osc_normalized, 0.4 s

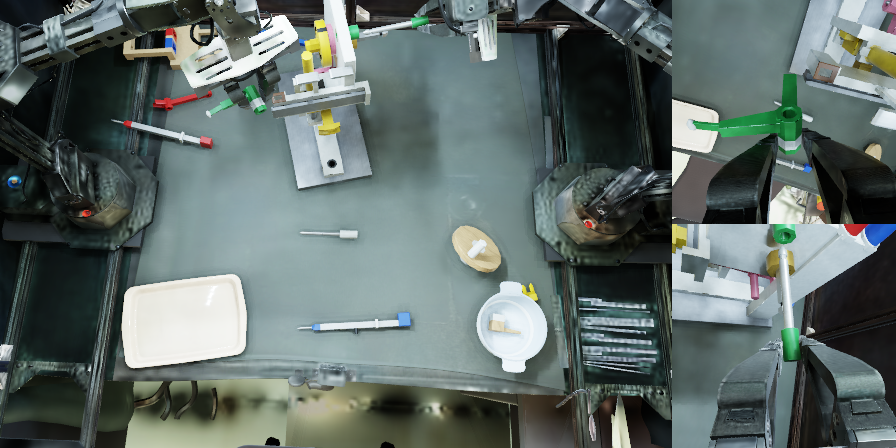R 220 -117 289, 18 76 -62, 84 20 50, 12. L 68 130 299, -4 -2 -100, 52 -86 0, 18. Camera -303 -5 972, 27 2 -96, 4 -100 -1

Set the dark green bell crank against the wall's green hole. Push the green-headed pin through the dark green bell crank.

[0.000, 0.000, 0.000, 0.000, 0.000, 0.000, 1.00, 0.113, -0.037, 0.050, -0.062, 0.000, 0.438, 1.00]
